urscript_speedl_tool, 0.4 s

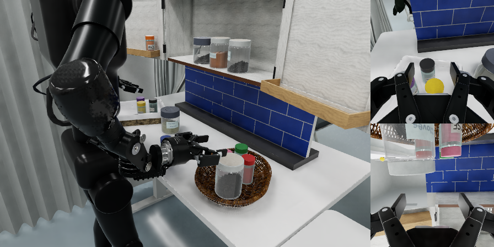R 91 355 646, 85 14 50, -50 -5 87, 86. L -226 356 1218, 81 38 44, 47 3 -88, 63. Camera 519, 0 41 91, 100 0 0

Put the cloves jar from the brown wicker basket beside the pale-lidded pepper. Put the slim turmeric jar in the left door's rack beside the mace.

speedl(in_tool([0.109, -0.075, -0.062, 0.06, 0.12, -0.09]), a=5) # right
rq_move(0) # right
speedl(in_tool([-0.081, 0.009, -0.023, 0.23, 0.42, -0.09]), a=5) # left
rq_move(71) # left
